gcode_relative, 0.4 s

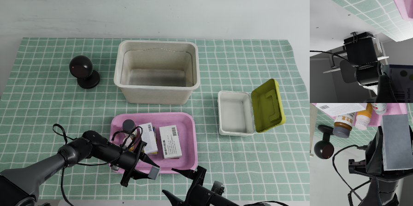R 100 -49 200, 49 72 -50, -87 41 -25, 58. L 143 6 130, -25 -83 -49, 87 -42 26, 30. Camera 5 -3 862, 46 0 -89, 0 -100 0

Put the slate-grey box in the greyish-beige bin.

T1 G91 G1 X12.7 Y16.4 Z-15.0 A-0.5 B-0.6 C-0.4 S57.9
T2 G91 G1 X0.0 Y0.0 Z0.0 A0.0 B0.0 C0.0 S24.4
